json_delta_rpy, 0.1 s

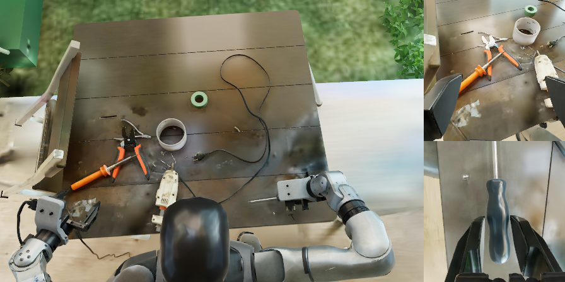R 176 -237 47, -1 31 -95, 100 4 1, 25. L 151 287 211, 78 -29 -55, -33 -94 2, 82. Camera 33 -22 976, 31 1 -95, -2 -100 -1

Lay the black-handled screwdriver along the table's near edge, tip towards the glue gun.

{"right": {"position": {"x": -5.6, "y": -6.0, "z": -2.4}, "rotation": {"roll": 0.1, "pitch": 0.1, "yaw": 0.3}, "grip": 0.00}}
